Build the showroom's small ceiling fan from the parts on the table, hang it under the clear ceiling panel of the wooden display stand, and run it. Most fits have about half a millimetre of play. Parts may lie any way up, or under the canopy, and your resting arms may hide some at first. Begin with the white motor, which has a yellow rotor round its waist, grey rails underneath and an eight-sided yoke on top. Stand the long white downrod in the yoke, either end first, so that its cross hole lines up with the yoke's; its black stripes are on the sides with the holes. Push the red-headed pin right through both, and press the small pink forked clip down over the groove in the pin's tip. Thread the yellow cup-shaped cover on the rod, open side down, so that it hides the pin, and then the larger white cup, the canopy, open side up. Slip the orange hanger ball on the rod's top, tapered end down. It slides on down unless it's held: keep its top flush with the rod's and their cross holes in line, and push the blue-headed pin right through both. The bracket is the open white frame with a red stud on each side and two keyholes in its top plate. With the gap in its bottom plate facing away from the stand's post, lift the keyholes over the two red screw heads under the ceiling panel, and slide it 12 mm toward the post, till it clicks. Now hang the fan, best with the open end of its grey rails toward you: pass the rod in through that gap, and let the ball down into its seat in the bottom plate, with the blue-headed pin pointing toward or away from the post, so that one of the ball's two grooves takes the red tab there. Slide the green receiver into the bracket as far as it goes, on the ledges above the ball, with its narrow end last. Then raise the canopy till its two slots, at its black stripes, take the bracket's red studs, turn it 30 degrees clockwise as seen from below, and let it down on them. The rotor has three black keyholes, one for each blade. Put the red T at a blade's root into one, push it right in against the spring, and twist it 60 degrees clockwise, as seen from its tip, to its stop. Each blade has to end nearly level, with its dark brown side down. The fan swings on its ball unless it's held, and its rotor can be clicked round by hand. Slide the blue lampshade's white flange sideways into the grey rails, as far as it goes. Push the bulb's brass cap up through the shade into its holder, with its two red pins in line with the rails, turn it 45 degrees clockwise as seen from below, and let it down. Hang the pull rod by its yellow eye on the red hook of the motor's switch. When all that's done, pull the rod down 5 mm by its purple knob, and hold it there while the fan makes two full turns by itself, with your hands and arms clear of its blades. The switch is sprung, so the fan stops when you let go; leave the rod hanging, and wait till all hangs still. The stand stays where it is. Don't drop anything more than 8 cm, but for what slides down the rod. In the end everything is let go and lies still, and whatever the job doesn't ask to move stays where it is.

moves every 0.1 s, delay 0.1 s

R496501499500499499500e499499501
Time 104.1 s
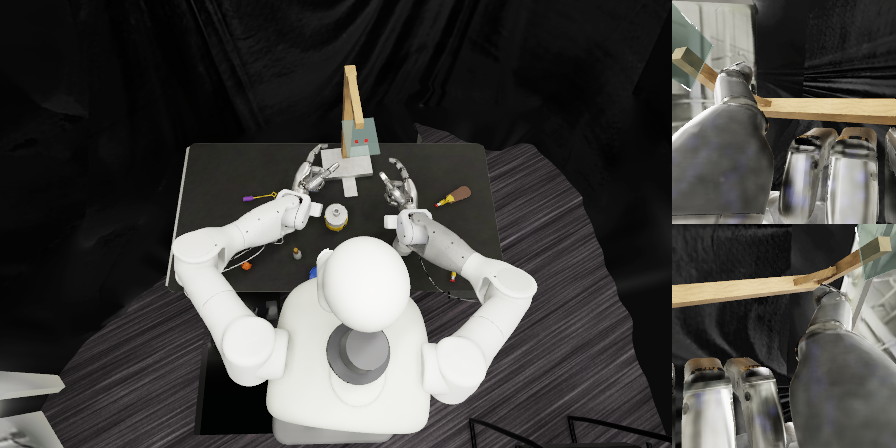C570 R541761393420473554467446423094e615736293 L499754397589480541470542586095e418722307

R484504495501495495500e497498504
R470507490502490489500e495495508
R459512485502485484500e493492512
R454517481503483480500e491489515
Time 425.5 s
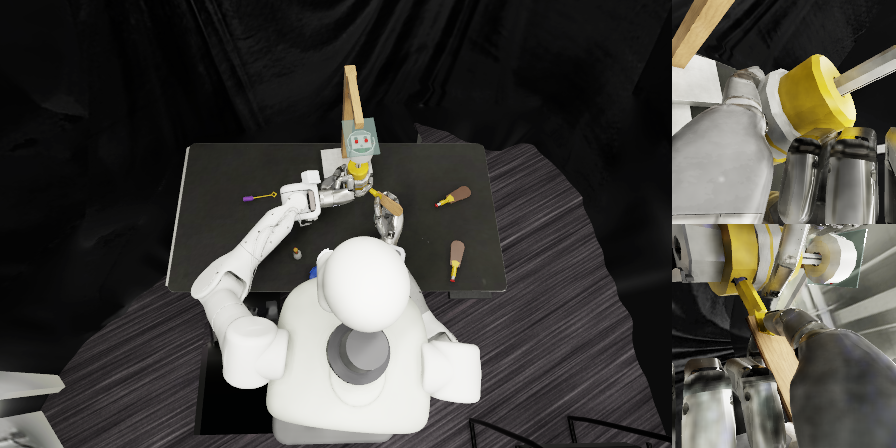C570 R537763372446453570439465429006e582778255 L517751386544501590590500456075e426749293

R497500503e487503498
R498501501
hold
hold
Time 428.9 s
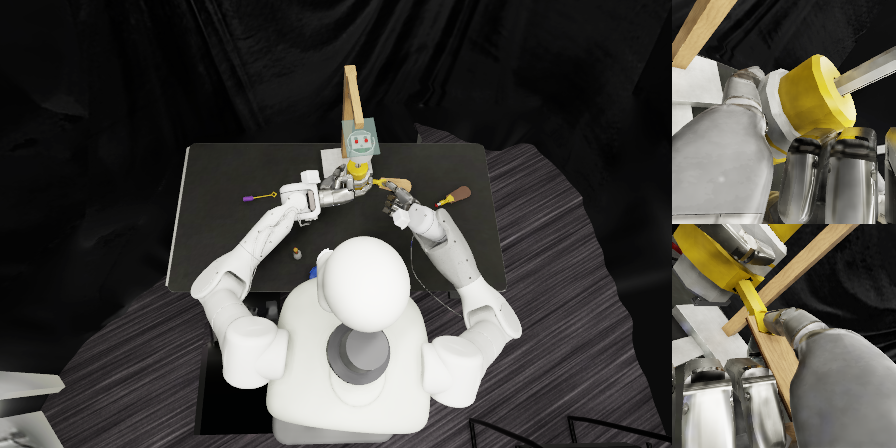C570 R541763383423493563498401486006e611757276 L517751386544501590590500456075e426749293

hold
hold
R499500500500500500529
R499500500500500500529
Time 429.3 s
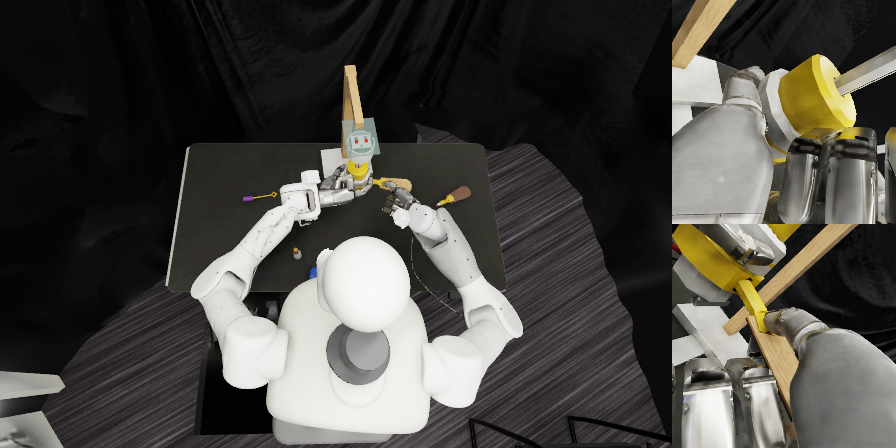C570 R541763383423493563498401487009e612756276 L517751386544501590590500456075e426749293

R500500500500500501517
L499501502
hold
hold
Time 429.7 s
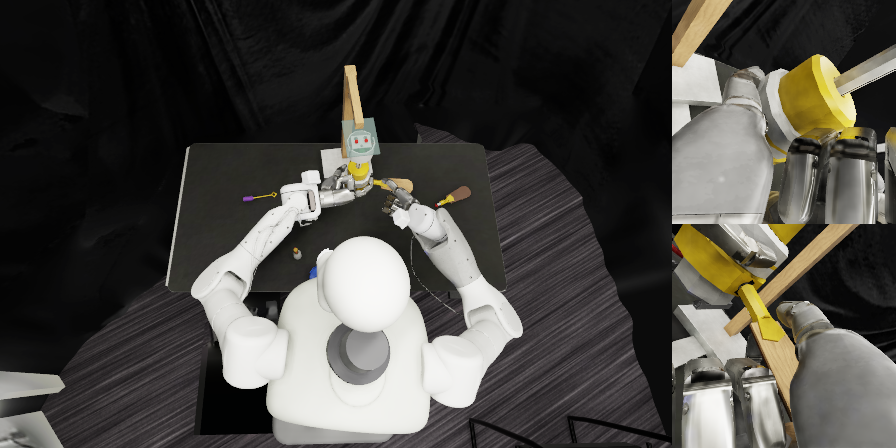C570 R540763383423493563499401487029e612757276 L518751386544501590590499456075e426749293

hold
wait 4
R500500494
R500500488
R501501486
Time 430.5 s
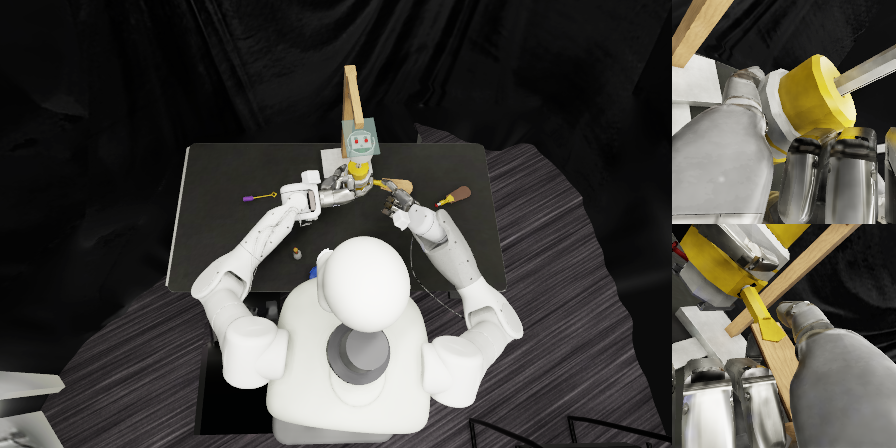C570 R540763381423492563499401487029e612756275 L518751386544501590590500456075e426749293

R501501486e516487494
R501501487e518484495
R503500488
R500500487501499497500
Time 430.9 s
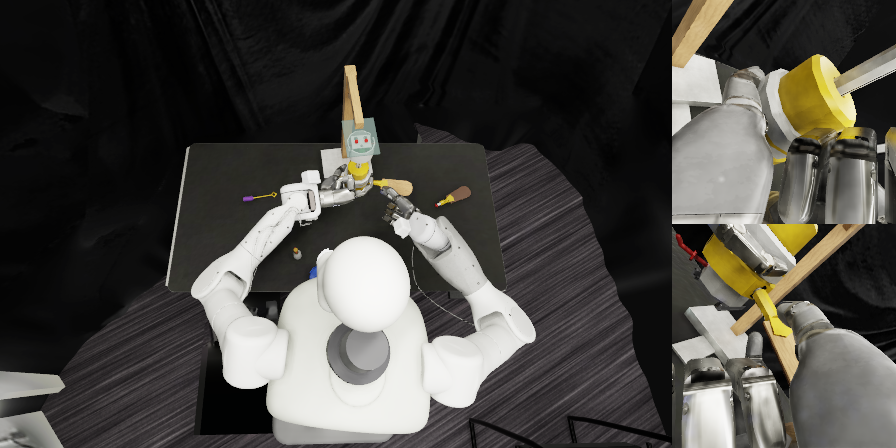C570 R540763375423492563499401487029e618752272 L518751386544501590590500456075e426749293

R500500487501498496500
R500500487501497496500e515482498
R498499488502494491500e517473504
R499496492505491486500
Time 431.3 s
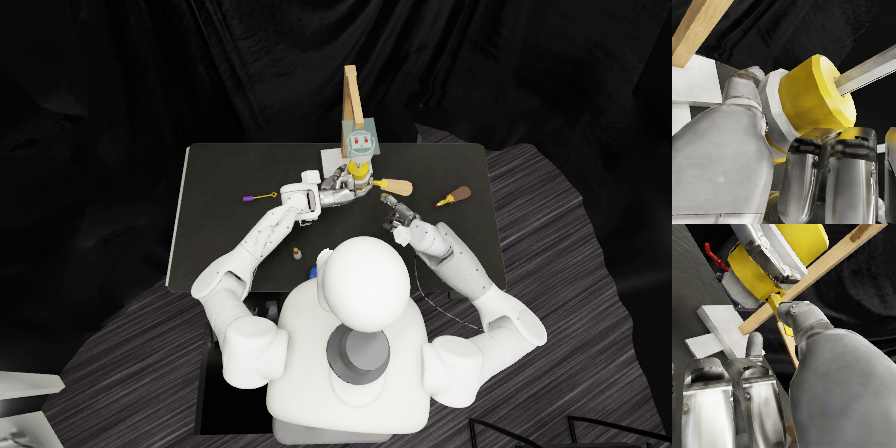C570 R540763369420496559493401485029e622748270 L518751386544501590590500456075e426749293

R498496493505489486500
R498497493504489486500
R498498493505489486495e509475509
R498498494505488487495e509474509
